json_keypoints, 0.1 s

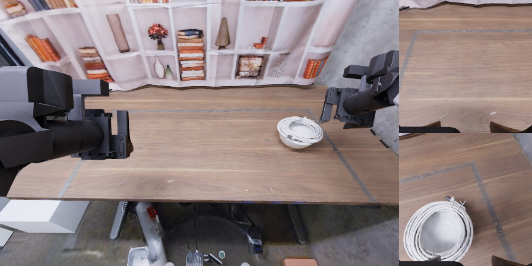R 484 -412 164, 62 -20 -76, -30 -95 1, 74. L 334 242 224, 74 -2 -67, -2 -100 0, 73. Camera 85 27 544, 69 1 -72, 1 -100 -1
{"right": {"points": [409.7, -388.7, 255.5, 497.6, -367.7, 163.7, 469.6, -457.1, 164.2]}, "left": {"points": [245.4, 244.5, 304.7, 333.4, 195.7, 224.5, 335.5, 288.6, 224.1]}}

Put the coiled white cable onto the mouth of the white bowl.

{"done": true}
